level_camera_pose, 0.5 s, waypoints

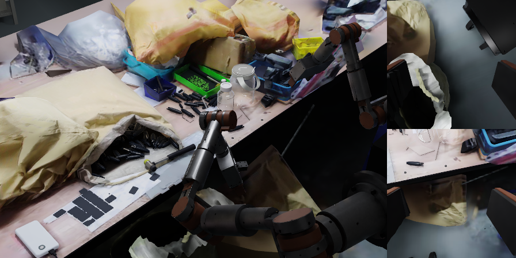R 401 1101 1789, -27 86 43, 84 0 54, 72. L 142 1205 1325, 37 93 7, 17 0 -98, 72. Base. Head 0 43. Camera 1385, 0 60 80, 100 0 0
R600775697473586543584500554072 L535801581537593507517500402072 B500500500 E500500

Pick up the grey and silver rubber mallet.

L535801581537592507518500402072 B524500503
